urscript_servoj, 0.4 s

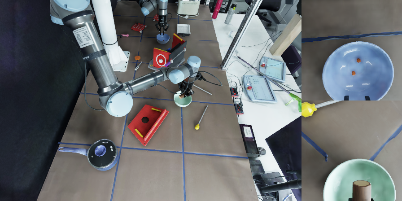R joints 57 -65 86 -83 126 1, 600 -416 100, -1 -1 -100, 66 -75 0, 26. L joints -41 -100 -108 -115 -121 -151, 421 306 109, 4 -21 -98, 99 -8 6, 26. Camera 404 -1125 1024, -3 57 -82, 100 7 1
servoj([0.9983, -1.1399, 1.4966, -1.4474, 2.1931, 0.0095]) # right
rq_move(179) # right
servoj([-0.7134, -1.7411, -1.8763, -2.0080, -2.1062, -2.6396]) # left
rq_move(179) # left

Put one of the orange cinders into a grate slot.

rq_move(255) # right
servoj([-0.7307, -1.7268, -1.8390, -2.0621, -2.1483, -2.6654]) # left
rq_move(181) # left
